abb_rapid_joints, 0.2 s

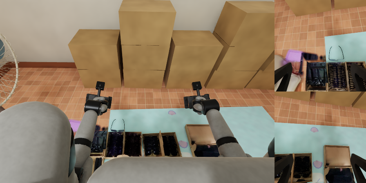R joints 5 14 1 -96 1 41 -1, 591 -284 621, 73 -12 -68, 1 -98 19, 89. L joints 6 14 0 -98 1 40 1, 587 275 622, 74 13 -66, 0 -98 -19, 89. Torso joints 520. Base. Camera 64 60 1242, 69 -1 -72, 0 -100 1
T_ROB_R: MoveAbsJ [4.9,14.1,0.8,-96.4,0.7,40.9,-0.8], vmax, fine, tool0;
T_ROB_R: g_MoveTo 89.1;
T_ROB_L: MoveAbsJ [6.5,13.8,-0.1,-98.2,0.8,40.5,1.1], vmax, fine, tool0;
T_ROB_L: g_MoveTo 89.4;
Set_torso [520.0];
Set_base [0.0,0.0,0.0];

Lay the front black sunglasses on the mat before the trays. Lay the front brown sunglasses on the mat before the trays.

Set_base [7.2,0.4,0.0];
